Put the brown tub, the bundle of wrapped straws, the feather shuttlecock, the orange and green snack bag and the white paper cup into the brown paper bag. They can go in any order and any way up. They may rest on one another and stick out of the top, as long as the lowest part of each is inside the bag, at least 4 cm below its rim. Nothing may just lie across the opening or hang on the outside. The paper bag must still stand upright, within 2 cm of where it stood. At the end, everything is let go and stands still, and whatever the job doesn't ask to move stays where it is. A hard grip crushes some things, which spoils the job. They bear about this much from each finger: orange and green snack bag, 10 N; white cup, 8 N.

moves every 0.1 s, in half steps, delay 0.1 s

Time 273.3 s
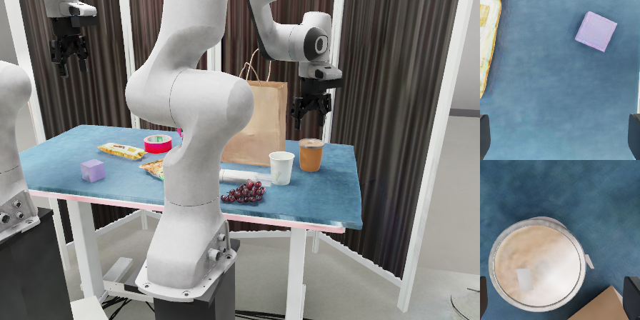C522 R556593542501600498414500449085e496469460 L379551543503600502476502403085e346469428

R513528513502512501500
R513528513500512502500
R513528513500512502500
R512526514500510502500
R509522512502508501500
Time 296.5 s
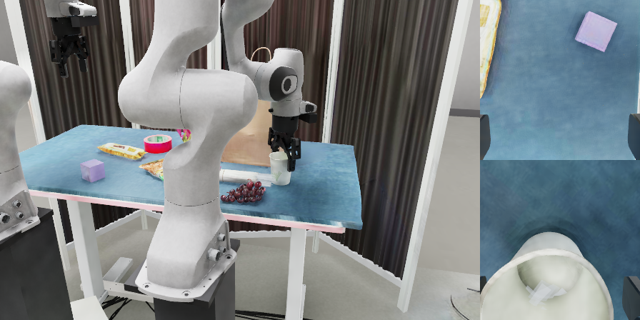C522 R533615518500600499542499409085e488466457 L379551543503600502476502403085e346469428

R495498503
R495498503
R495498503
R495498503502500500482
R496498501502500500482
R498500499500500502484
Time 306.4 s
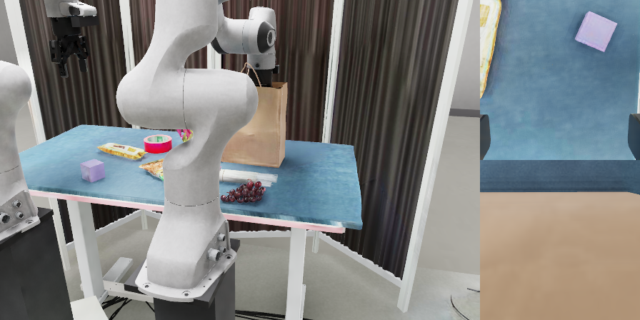C522 R517590564500600500596500470077e483470466 L379551543503600502476502403085e346469428

hold
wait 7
R502474500
R502452501
R502426501
R501406498
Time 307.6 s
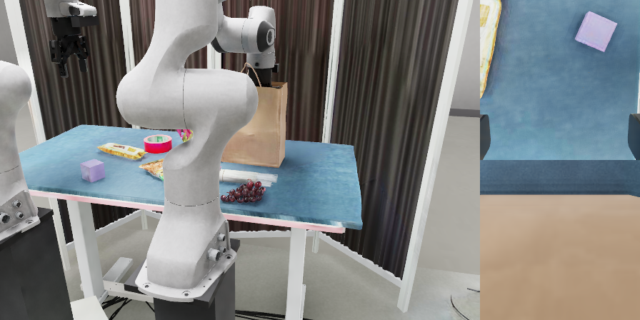C522 R517589565500600501596501471077e483470466 L379551543503600502476502403085e346469428

R502378493
R504358491
R510344483495510495500
R518338479494520493500
R535346459494536491500
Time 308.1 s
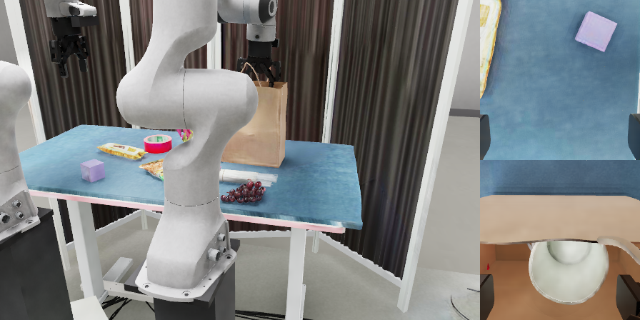C522 R515566567496600503595504470077e483466457 L379551543503600502476502403085e346469428

R550358443494548491500
R562382415494556491500
R569400395492558492500
R558440383492554494500
R543472381492550494500
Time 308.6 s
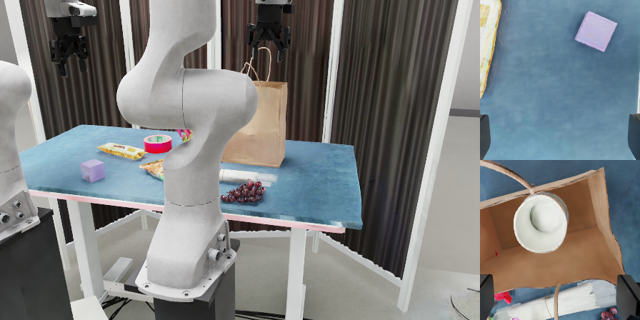C522 R523541557497600503583504445077e483462444 L379551543503600502476502403085e346469428

R529500380494544493500
R510530387492542492500
R497550396494542491500
R492562405496542491500
R484572415498542490500
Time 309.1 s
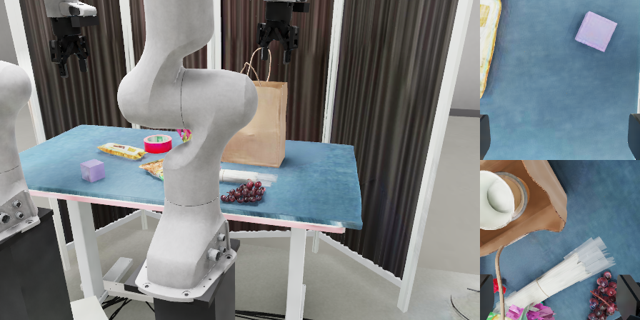C522 R526542540496600501566503425077e483460430 L379551543503600502476502403085e346469428

R479576423498540490500
R477578429498540490500
R474578436498540490500
R474580443498540490500
R475580446498540490500
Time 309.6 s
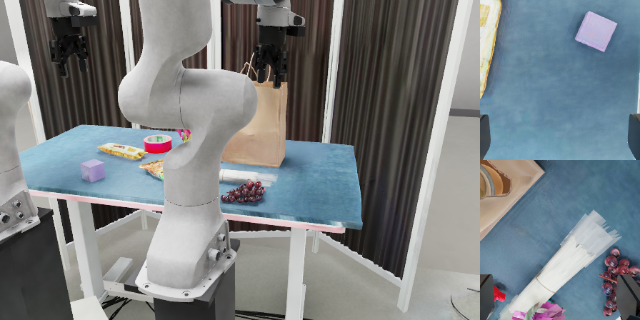C522 R521556531496600501548503412077e481460423 L379551543503600502476502403085e346469428

R474580451498540490500
R472580453498540490500
R471578456498540490500
R470578460498540490500
R469580464498540490500
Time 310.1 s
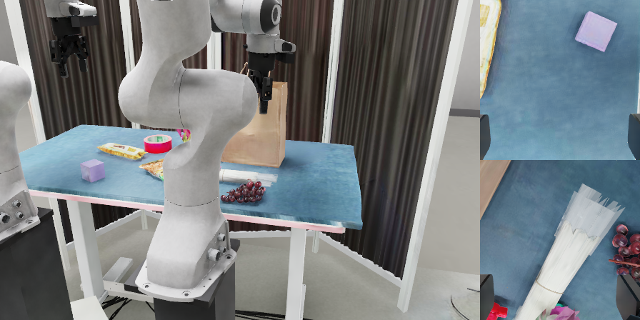C522 R513574524497600501523501403077e480460422 L379551543503600502476502403085e346469428

R468582469498540492500
R482558478498528492500
R481564482497528495500
R483568488497532495500
R479576491497534495500
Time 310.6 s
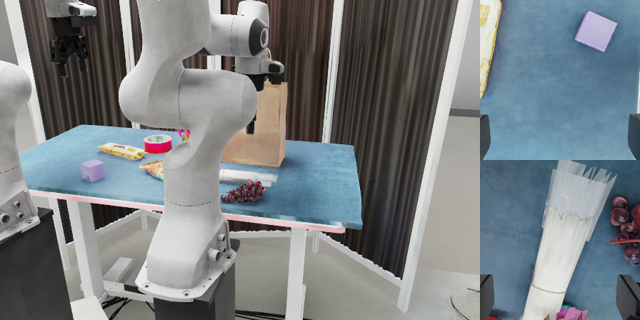C522 R507587519499600501503501400077e479460423 L379551543503600502476502403085e346469428

R479570491497528495500
R482564492495524497500
R486554495497522497500
R491546498498522499500
R492540500498518499500
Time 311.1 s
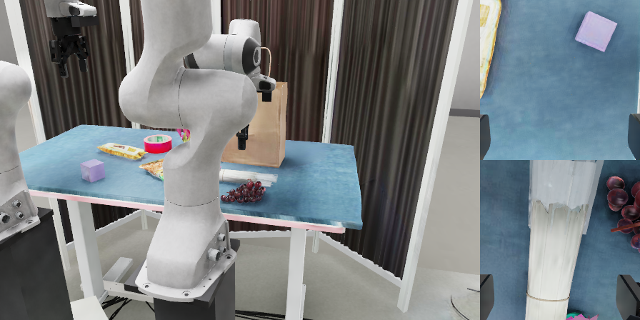C522 R503597517500600501488501401077e479460430 L379551543503600502476502403085e346469428

R492534500498516499500
R492530500498514499500
R492528500498514499500
R492528500498514499500
R492528500498512500500
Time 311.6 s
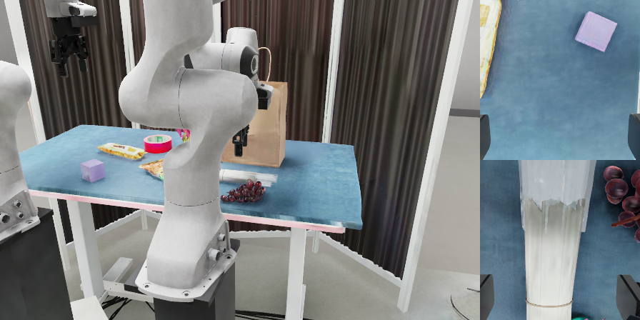C522 R502602517501600500481501402077e480460434 L379551543503600502476502403085e346469428

R494526499498510500500
R496520499498508499500
R496514501498506499500
R496510501500506498500
R499508502
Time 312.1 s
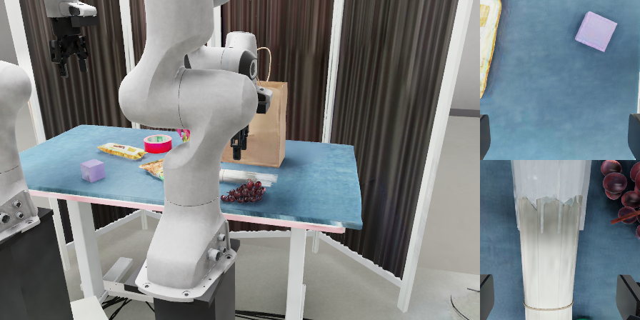C522 R501604517500600500478500402077e480461436 L379551543503600502476502403085e346469428

R498508500
R500508500
R500508500
R502506500
hold
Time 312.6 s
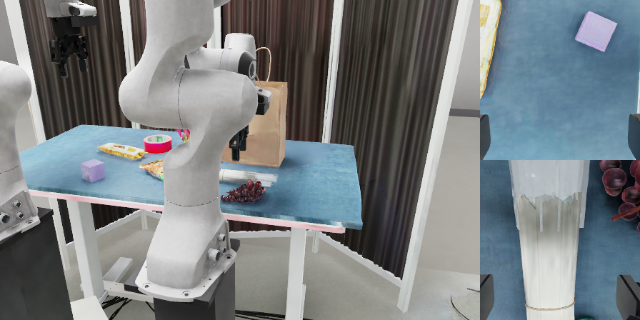C522 R500605517501600500476500403077e480461437 L379551543503600502476502403085e346469428

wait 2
R502496501
R502496501
R502496501
R502496501
R502496501
hold
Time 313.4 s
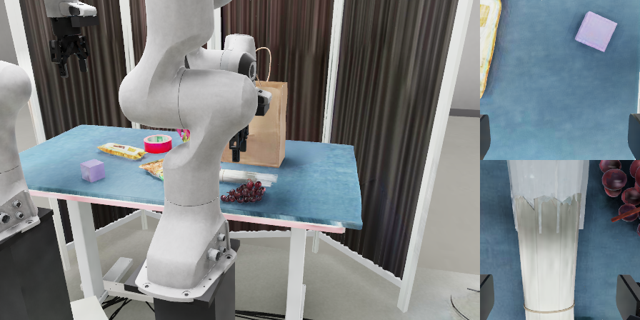C522 R501606517501600500476500403077e480461438 L379551543503600502476502403085e346469428

hold
hold
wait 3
R500522502
R499546506
R499566506
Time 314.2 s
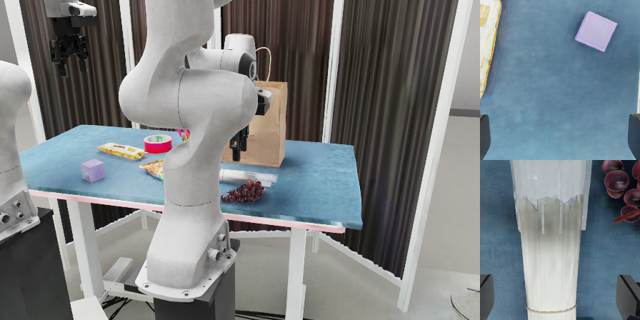C522 R501606517501600500476501403077e480461439 L379551543503600502476502403085e346469428

R499582506
R497586503
R497582503
R495568505
R496556509
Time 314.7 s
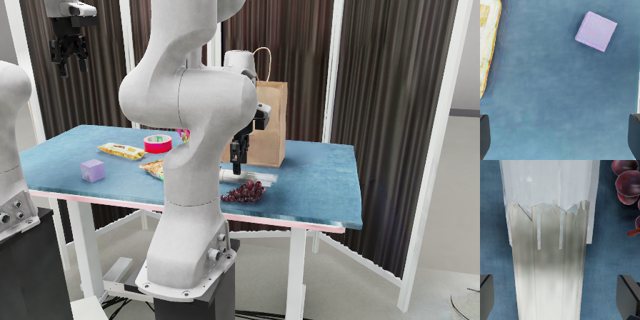C522 R501617517502600500476501403077e482464450 L379551543503600502476502403085e346469428

R497544511
R498536511
R498526509
R499518506
R499514506
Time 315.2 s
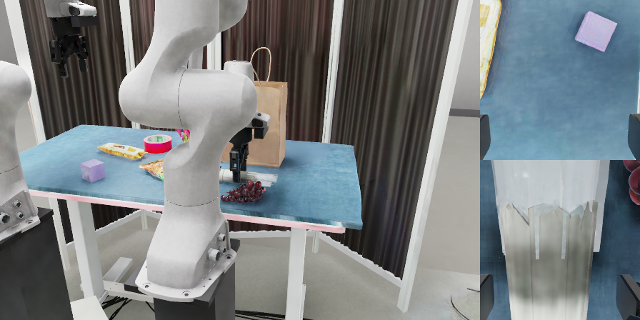C522 R501622518502600500477500403077e483466458 L379551543503600502476502403085e346469428

R499512504
R499510504
R499512504
R499510504499500504460
R500510502499500502460
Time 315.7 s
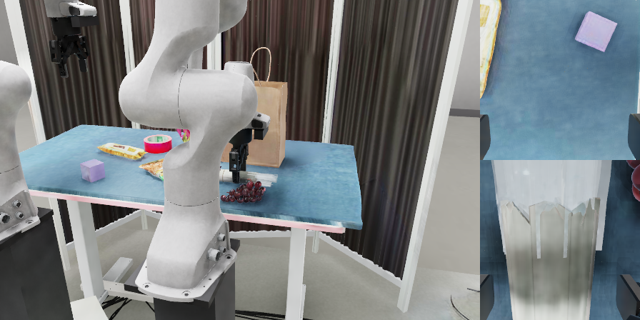C522 R501623518502600500476500403076e483467459 L379551543503600502476502403085e346469428

R502506501499500502460
R502502501500500500460
R502500500500500500460
R500500498500500500460
R500500498500500500460
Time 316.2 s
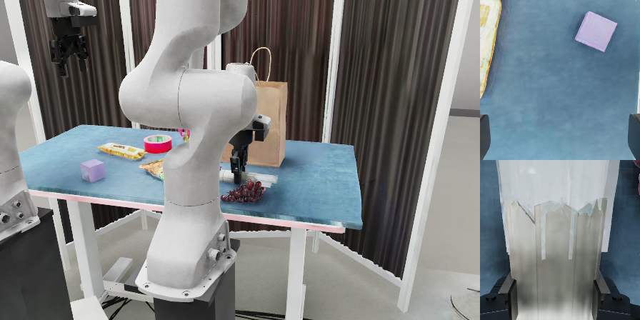C522 R501624519501600500476500403042e484467460 L379551543503600502476502403085e346469428

R500500498500500500460
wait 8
R503482497
R510464498
R528442497
R546422495
R561406498501500506490
R570396500504500509490
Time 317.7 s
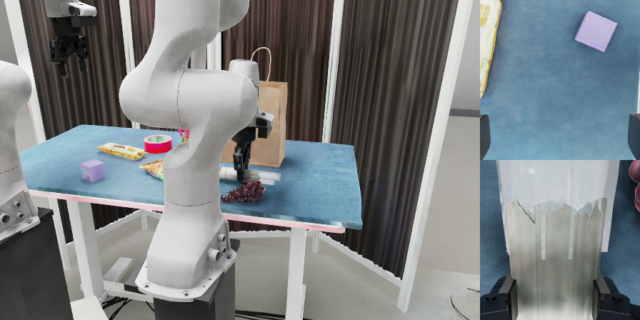C522 R503622518500600499476499403042e484466458 L379551543503600502476502403085e346469428

R565400499505500513490
R560400500507500519490 L514486499499500496481
R552400502508500525490 L528474497498500490481
R550398504507502529490 L542460496497500486482
R534420504505502521490 L538462497497500488500
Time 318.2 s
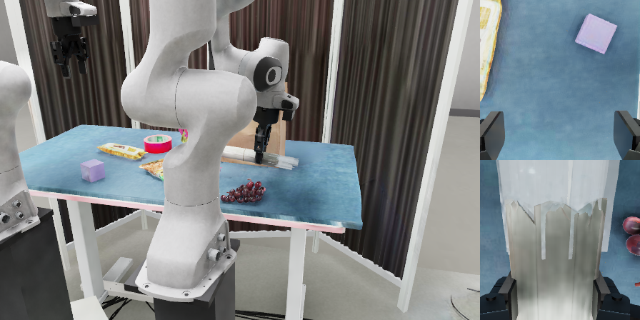C522 R517606519490599502476500403042e485462445 L380550543504600502476502403067e346469428

R522410505509502529490 L562436493493500481500
R510396506511500536490 L588414491491500473500
R493380504513500546490 L611392490490500465500
R484368504514502550490 L621380491489500464500
R476364502515502552490 L622378493487500462500
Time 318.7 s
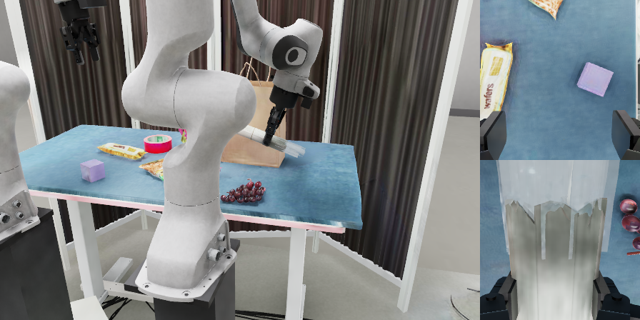C522 R521592520468595507475499403042e485461439 L393538541518598498475503403066e344469428

R469366499515502552490 L622380493485500463500
R465370498515500552490 L621382498483500463500
R464372496515500552490 L622386502483500463500
R458376498515500552490 L623386505481500465500
R452380497515500552490 L623386505481500465500
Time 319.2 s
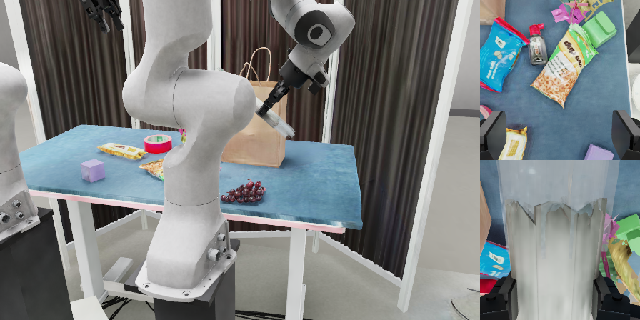C522 R516573522442580515474499404042e486461434 L413518537539592494474504403066e341468431

R440386500513500552490 L623384505481500465500
R430392500512500551490 L623384505483500463500
R430408500511500545490 L610398504484500469500
R432422500510500541490 L598412505485500473500
R434428498509498537490 L592424507488500474500
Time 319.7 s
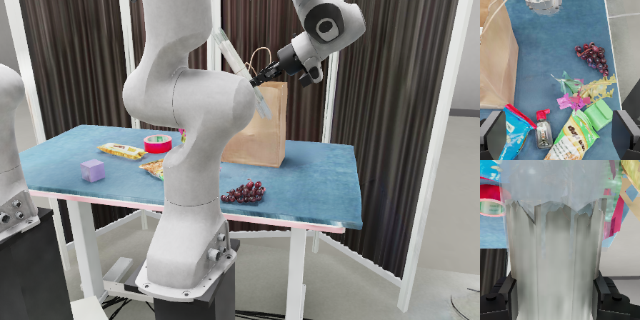C522 R505553525419553524472500404042e487461433 L437497535560579485474502404066e342465440

R447444492505498528490 L571444512489500482500
R442448491505498528490 L577458510491498481500
R437448493505498530490 L588468506491496481500
R426442493506498534490 L601472502493496479500
R436452489505496528490 L585478502494496485500
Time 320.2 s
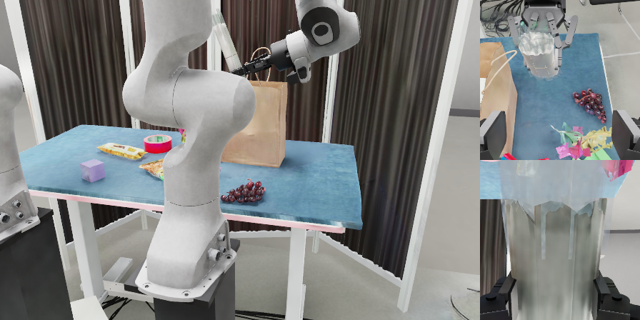C522 R496545528411536527471500404042e487461433 L450489533569570481472501404066e344463444

R439452488504496526490 L579490502495498487500
R443452487504496524490 L571496504495496489500
R445452486504496524490 L567498506495496489500
R449454486503496520490 L561500506496496491500
R453458485502496518490 L553502506496496491500
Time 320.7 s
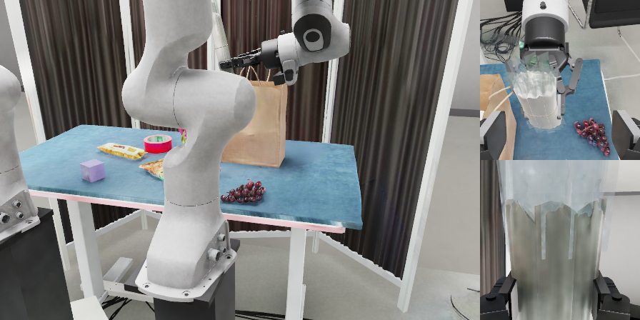C522 R489540529407522528471499404042e487461433 L462489530573565479472500404066e346462447

R457462484504496516490 L545500508496496491500
R464466480503496512490 L531498511496496493500
R466466479502496510490 L521496511499496494500
R466466479500496510490 L515494513499496494500
R464462480501494512490 L513492513499496494500
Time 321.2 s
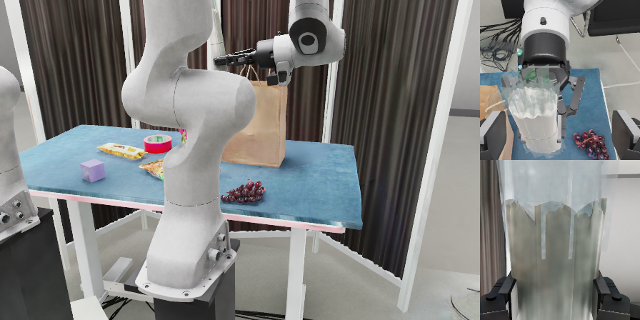C522 R485538530406517529470499405042e487461433 L467490529574563478472499404066e347462449

R460462481501494514490 L513492513499496496500
R460462481501494514490 L513494513
R464466480500496510490 L513496511
R470470478500496508490 L510496508
R474472477499496506490 L507498504
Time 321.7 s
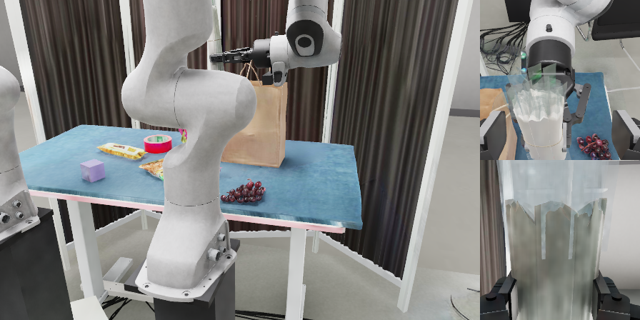C522 R483536531405512529470498405042e487461433 L468489530575562479473500404066e347462449

R476472477501494504490 L505496503
R478472477501494504490 L502494501
R478472477501494504490 L502494501
R481476480
R488484482
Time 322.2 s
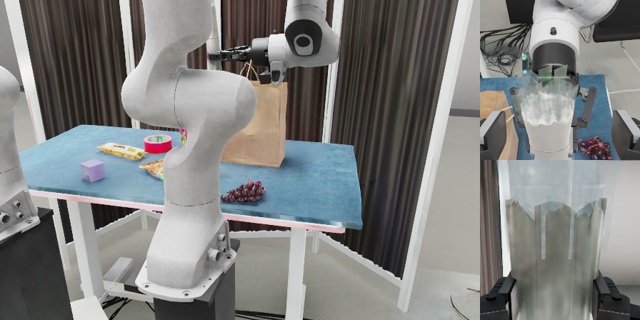C522 R481534530405510528472499404042e486461432 L469489531576562479473500404066e348461450

R495492489
R501498494
R505502497
R504506499
R504506499
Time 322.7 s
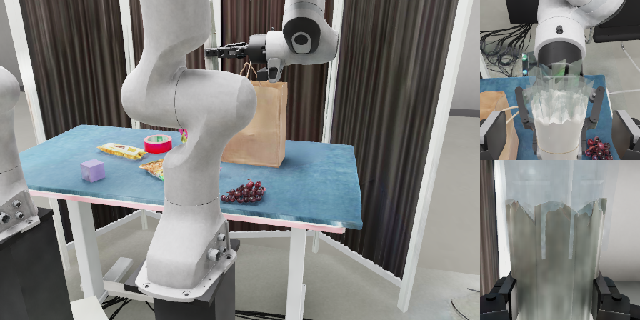C522 R479531528404509528472499404042e485460429 L469489531576562479474500404066e348461450

R502506500
R502506500
R502506500
R502506501
R502504501
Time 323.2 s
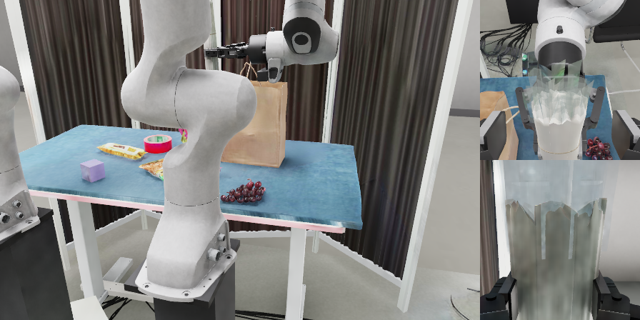C522 R479532528404509528472498404042e485460429 L469489531576562479474500404066e348461450

R503504503
R503502503
R503502503 L511514493
R503502503 L524528488
R503502503 L522528489
R503502503 L528532489
L527532491
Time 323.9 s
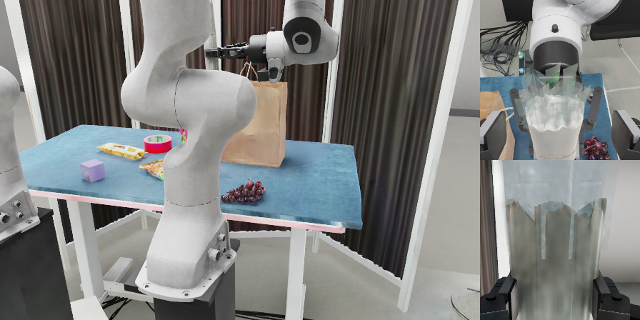C522 R480532528404509527472498404042e485461429 L472491529575563478472499404066e349461451

L525530492
L521526493
L517524494
L513520495
L514520497
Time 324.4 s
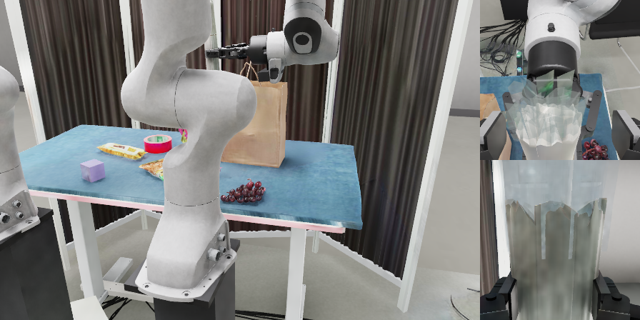C522 R480532528404510527473498404042e486461430 L476495528574563478472498404066e350461452

L510516498
L510516498
L512518497
L510516498
L508514500
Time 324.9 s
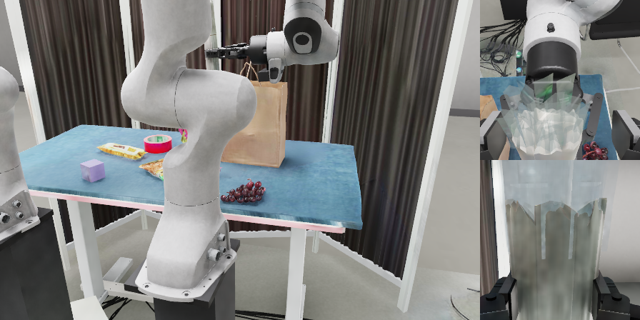C522 R480532528404509527473498404042e486461430 L478497527574563478473498404066e351461452

L504512501
L502508501503500495500
L500508502503500495500
L500508502503500495460
L499508502503500495460
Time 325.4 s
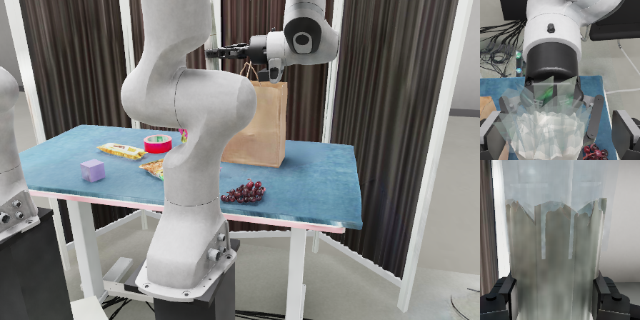C522 R480532528404509527473498404042e486461430 L479498527575563478473498404066e351461452

L498506500503500497460
L497504495501502498460
R499498502 L496504491502502500463
R499498502 L496504491502502500463
R499496502 L496504491500502500463
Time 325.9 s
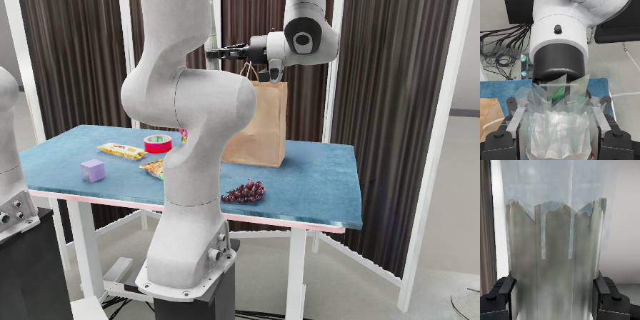C522 R480532528404510527473498404042e486461430 L479498528576562479474500403037e351461453

R499496502 L496504491
R499496502 L496504491
R499496502 L496504491
R499496502 L496504491
R499496502 L496504493
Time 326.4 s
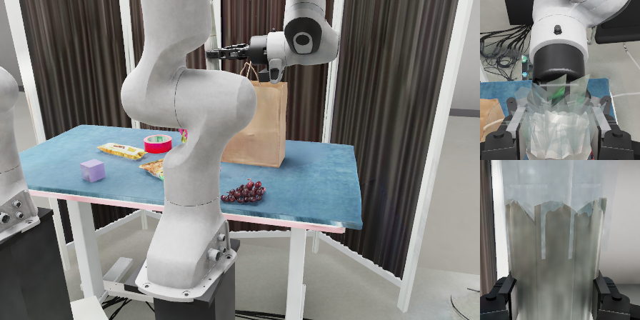C522 R480533528404510527473499404042e486461430 L479498528576561479474500404037e351461452

R499496502 L496502493
R499496502 L498502492
R500494502 L498502492
R501494504 L499502494
R501494504 L499502494
R501494504 L499502494
R501494504 L499502494
R501494504 L499502494
R501494504 L499502494
R501494504 L499502494
R501494504 L499502494
R501494504 L499502494
R501494504499502502529 L499502494
R501494504499502502529 L499502494
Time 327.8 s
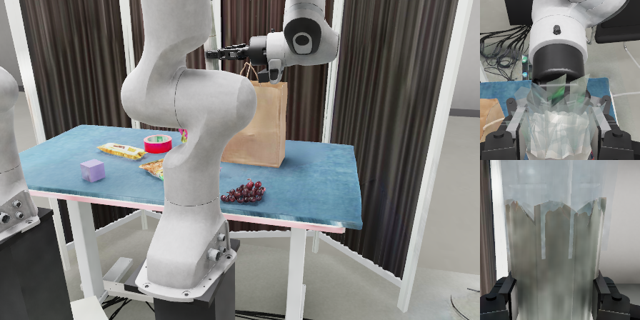C522 R480533528404510526473498404042e486461430 L479498528576561479473501404037e351461452

R501494504499502502529 L501502494
R502500500500502500521 L499500496
R501510498501500498509 L498492500
R501516494 L498486507
R501516494 L498484509
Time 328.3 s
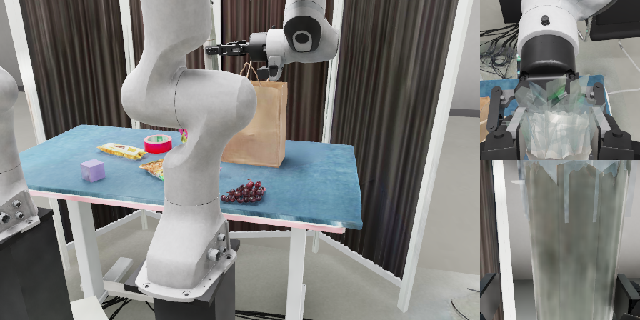C522 R480530529404508527472497404070e485461430 L479501526575562478472500404037e350461452

R501516494 L498484511
R501516494 L498484511
R501516494 L498486509
R501516494 L500488508
R501516494 L503492505
R524512488 L505496505
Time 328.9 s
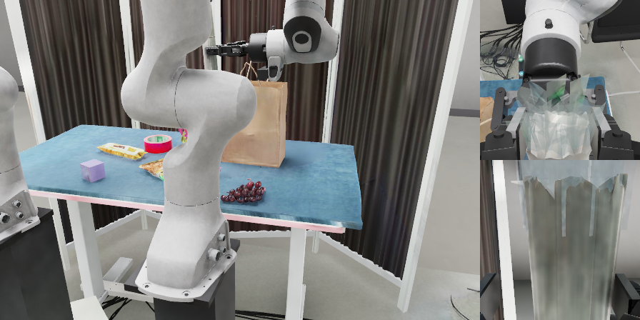C522 R480531529404508527472497404070e486461430 L478499526576561478473500404037e350461452

R547506482 L505500503
R574500476 L505502503
R592494472 L505504503
R577490477 L503506505
R579490479500494500500 L503506505
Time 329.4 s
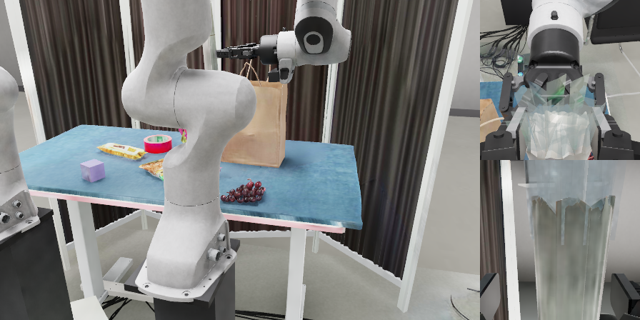C522 R487532526405509530470498405070e487461430 L478498526576561478473499404037e350461452

R577492477500492500500 L503506505
R579492477498490500500 L503506505
R569494479498490500500 L503506505
R561496481498492500500 L503506505
R552496483498492500500 L504504507
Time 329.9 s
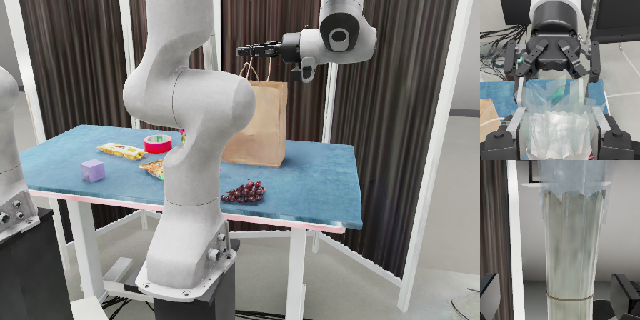C522 R502530522405509531469499405070e491462435 L478498526576561478473499404037e350461452

R543496483498490500500 L503504505
R537494483498490500500 L503502505
R533494484498490500500 L503500505
R529494485498492500500 L501498504
R527494485498492500500
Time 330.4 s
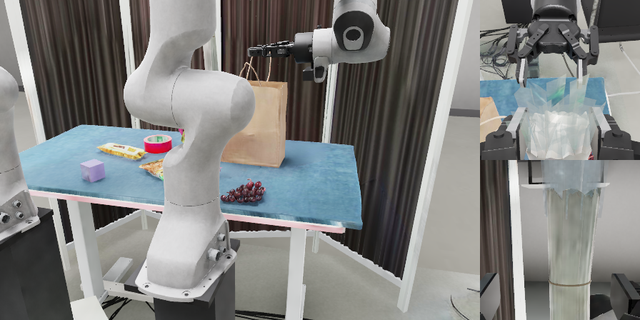C522 R509530521405510531469498405070e493463439 L479499527576562478473499404037e351461452

R525494486499492502500
R525494486500492502500
R521496487500492502500
R516496488498492500500
R510496489498492500500
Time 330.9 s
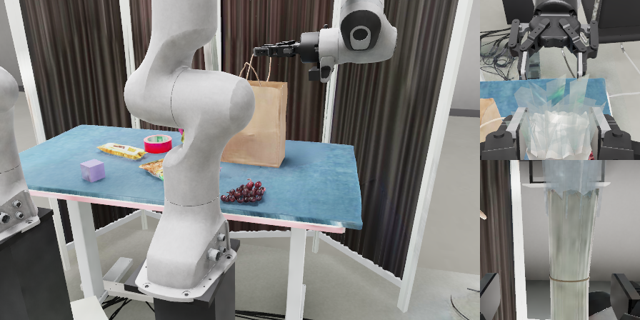C522 R512530520405509531469499405070e495463440 L479498527576561478473499404037e351461452

R505496488498490500500
R505494488498490500500
R505494488498492500500
R506496492498494500500
R505500497
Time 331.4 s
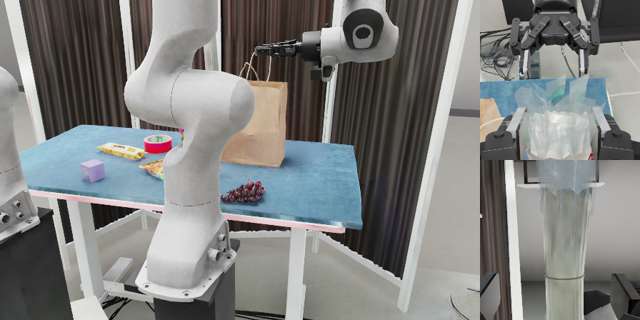C522 R513529519405510529471498404070e495463441 L479498527576561478473499404037e351461452

hold
hold
hold
hold
hold
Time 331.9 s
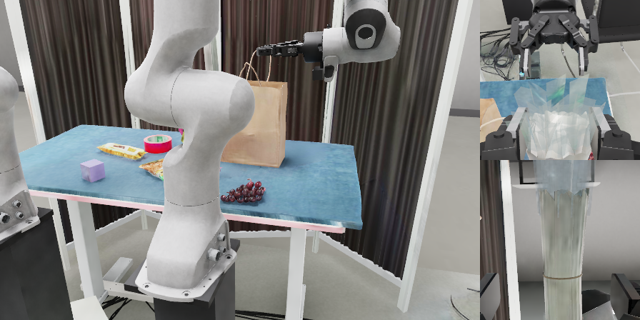C522 R514529519404510527472497404070e496464443 L479498527576562478473500404037e351461453

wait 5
R509500496497502495500 L507492527501500504490
R519502495493506489500 L514486556504500507490
R528504495490508486500 L522478581502500510490
R532504496488512484500 L529476594498500511490
R532502496486512485500 L531476595497500513490
R524498498487512487500 L528480573495500512490
